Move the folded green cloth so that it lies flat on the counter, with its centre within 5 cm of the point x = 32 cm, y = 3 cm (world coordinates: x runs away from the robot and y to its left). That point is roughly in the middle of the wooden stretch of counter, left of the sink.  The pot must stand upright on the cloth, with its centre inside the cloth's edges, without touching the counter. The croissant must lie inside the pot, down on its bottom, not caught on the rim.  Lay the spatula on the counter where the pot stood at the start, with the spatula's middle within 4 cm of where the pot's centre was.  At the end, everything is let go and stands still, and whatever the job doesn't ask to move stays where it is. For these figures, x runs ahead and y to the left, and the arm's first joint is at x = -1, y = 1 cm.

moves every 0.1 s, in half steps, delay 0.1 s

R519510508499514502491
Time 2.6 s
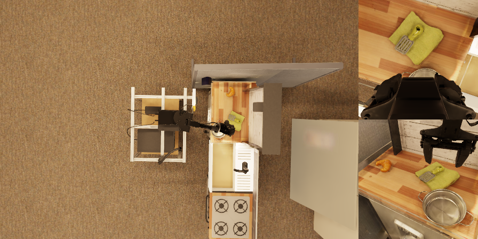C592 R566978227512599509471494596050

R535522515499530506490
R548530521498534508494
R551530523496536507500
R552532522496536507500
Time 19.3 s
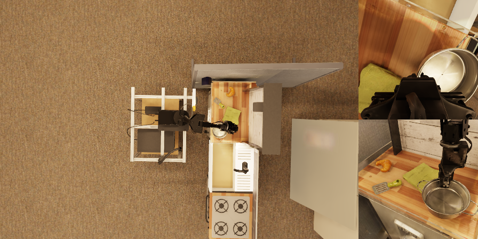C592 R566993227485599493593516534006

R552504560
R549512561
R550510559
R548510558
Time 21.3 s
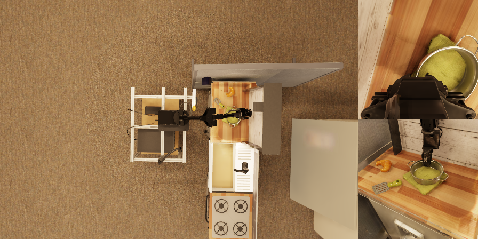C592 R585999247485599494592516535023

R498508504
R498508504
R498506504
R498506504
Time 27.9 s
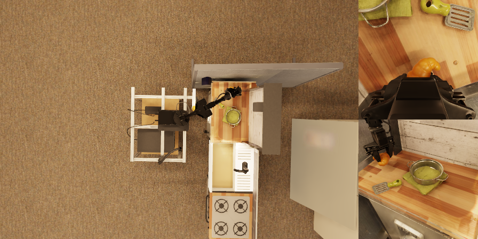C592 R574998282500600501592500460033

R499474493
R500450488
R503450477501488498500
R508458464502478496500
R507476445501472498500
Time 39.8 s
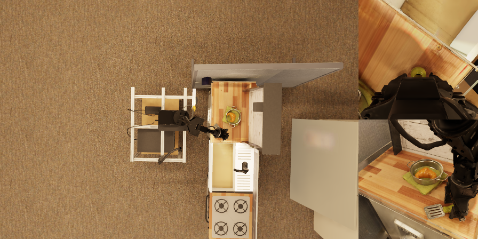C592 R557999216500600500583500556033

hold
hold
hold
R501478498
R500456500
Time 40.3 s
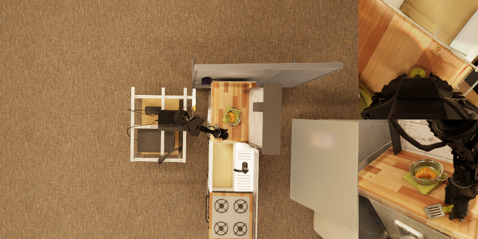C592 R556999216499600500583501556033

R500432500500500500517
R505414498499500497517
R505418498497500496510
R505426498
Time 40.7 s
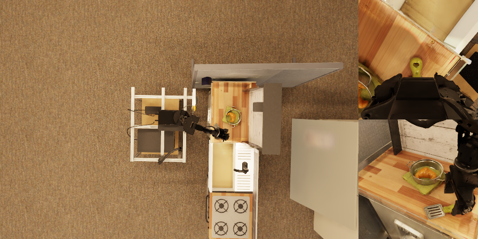C592 R556994216498600501583501556049

R504456500
R503480499
R500494500
R500494500
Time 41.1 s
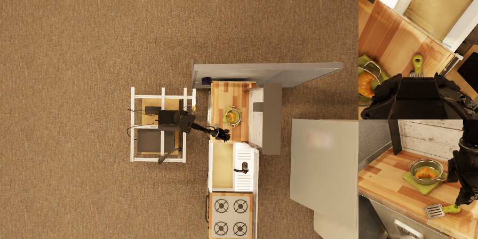C592 R556987216500600500583500556049

R500494500
R499494502
R502494501
hold
hold
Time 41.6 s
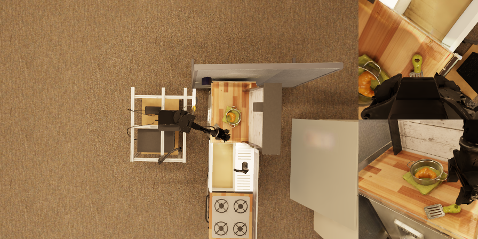C592 R556986216500600500583500556049

hold
hold
hold
hold
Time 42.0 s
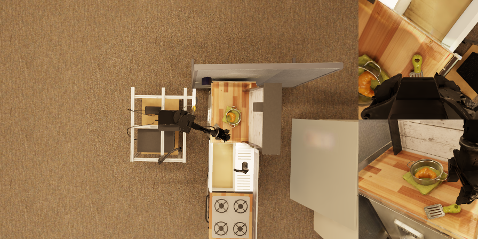C592 R556986216500600500583500556049

hold
hold
hold
hold
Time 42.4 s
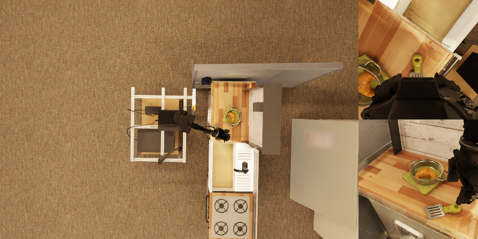C592 R556986216500600500583500556049

hold
hold
hold
hold
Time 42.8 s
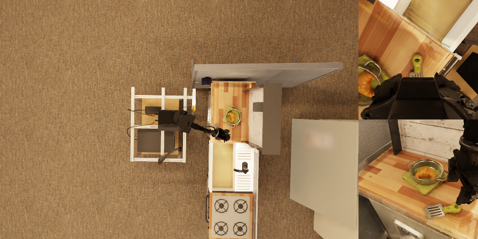C592 R556986216500600500583500556049

done
